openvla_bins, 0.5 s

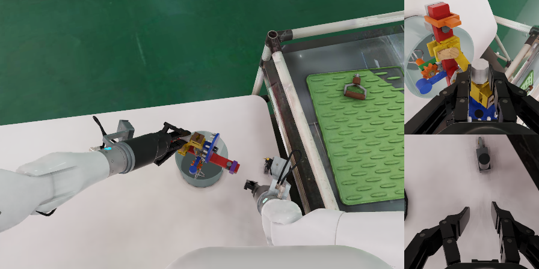R 184 162 1002, 8 -3 100, 93 37 -6, 30. L -47 7 893, 53 -18 83, 31 -87 -39, 22. Camera 1037, 0 -40 -92

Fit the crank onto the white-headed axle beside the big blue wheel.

139 110 135 144 137 103 76 128 128 128 128 128 128 0
